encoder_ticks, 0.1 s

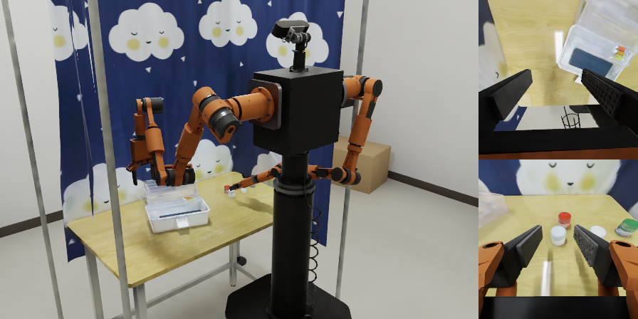R joints 89 -112 -91 -79 -31 20 10, 499 -112 64, 86 2 -51, 2 -100 0, 49. L joints -120 -88 103 -111 -12 137 -19, 464 403 242, 3 -1 -100, 1 -100 1, 73. Camera -1038 1140 935, 72 -60 -34, -64 -77 0
3059,778,1017,1151,1701,2270,2162,49,681,1048,3218,790,1913,3610,1826,73

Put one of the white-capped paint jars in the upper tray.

3073,770,1034,1176,1681,2253,2171,54,681,1048,3218,790,1913,3610,1826,73
